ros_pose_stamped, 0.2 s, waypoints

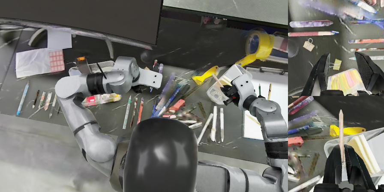R 288 -212 107, 53 49 -69, 69 -72 2, 6. L 245 76 96, 1 -25 -97, -100 3 -2, 40. Camera 64 39 748, 22 4 -98, 18 -98 0
right_pose: {position: {x: 0.2879, y: -0.2122, z: 0.1075}, orientation: {x: -0.851, y: -0.347, z: -0.369, w: 0.136}}
right_gripper: {position: 0.0059}
left_pose: {position: {x: 0.2453, y: 0.0761, z: 0.0961}, orientation: {x: 0.688, y: -0.714, z: 0.097, w: 0.084}}
left_gripper: {position: 0.0399}

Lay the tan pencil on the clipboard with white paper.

right_pose: {position: {x: 0.2888, y: -0.2822, z: 0.1175}, orientation: {x: -0.878, y: -0.237, z: -0.402, w: 0.105}}
right_gripper: {position: 0.0000}
left_pose: {position: {x: 0.2441, y: 0.0851, z: 0.0786}, orientation: {x: 0.681, y: -0.732, z: 0.011, w: 0.015}}
left_gripper: {position: 0.0397}
